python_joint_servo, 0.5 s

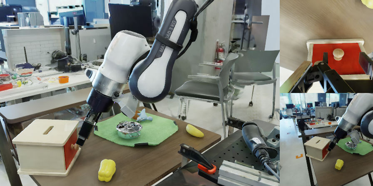R joints 1 49 18 -112 -37 183 3, 613 292 91, 31 32 -90, -70 72 2, 58. Camera -2 617 448, 71 -64 -30, -67 -74 0
arm.servo_j([0.009, 0.863, 0.311, -1.955, -0.645, 3.199, 0.045])
arm.gripper.move(0.058)

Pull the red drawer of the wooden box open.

arm.servo_j([0.091, 0.972, 0.248, -1.832, -0.641, 3.221, 0.061])
arm.gripper.move(0.056)
